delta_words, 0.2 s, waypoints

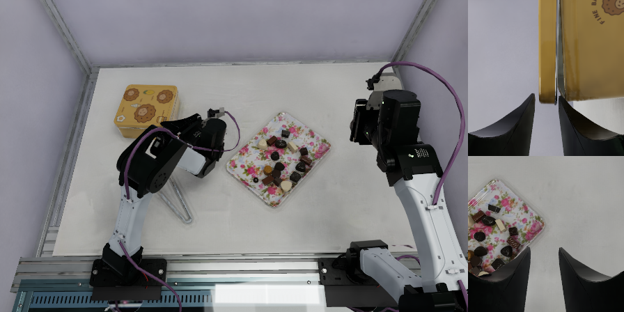R 290 688 473, -2 52 86, 100 0 2, 30. L -231 865 594, -70 7 71, 3 100 -6, 24. Camera 948, -2 87 49, 100 2 0

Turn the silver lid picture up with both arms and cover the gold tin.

R tipaway 0 open 1 L right 14 up 1 near 14 tipnear 1 cw 1 tipright 1 open 8
